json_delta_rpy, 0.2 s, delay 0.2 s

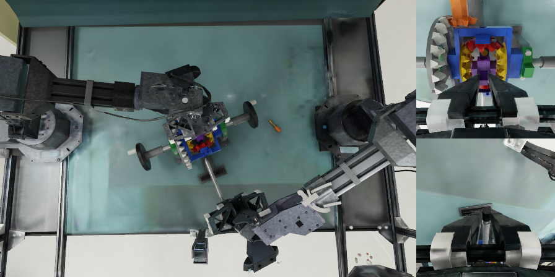R -230 -66 114, 11 26 -96, -36 91 21, 13. L -34 6 149, -5 0 -100, 37 -93 -2, 11. Camera -161 -10 797, 16 -2 -99, -2 -100 2

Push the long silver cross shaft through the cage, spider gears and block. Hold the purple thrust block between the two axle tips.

{"right": {"grip": 0.00}, "left": {"grip": 0.00}}
